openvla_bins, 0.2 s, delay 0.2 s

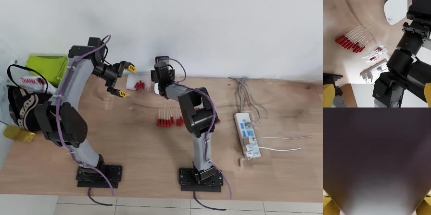R 5 -200 955, -4 -53 84, 100 -4 2, 72. L -141 -109 749, 66 26 70, 33 -94 4, 92. Camera 842, 2 -46 -89

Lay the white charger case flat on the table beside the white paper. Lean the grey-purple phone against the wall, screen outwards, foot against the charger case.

126 131 134 118 128 127 146 128 128 128 128 129 128 255
